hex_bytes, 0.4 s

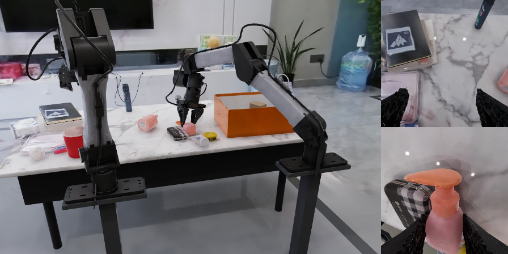R -16 427 1067, -18 93 -33, 87 31 39, 42. L -376 255 998, -15 71 69, 97 -1 23, 79. Camera 456, 0 38 93, 100 1 0

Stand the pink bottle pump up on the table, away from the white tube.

7C37DD6AA7F3803803FFF80080080080080080027D
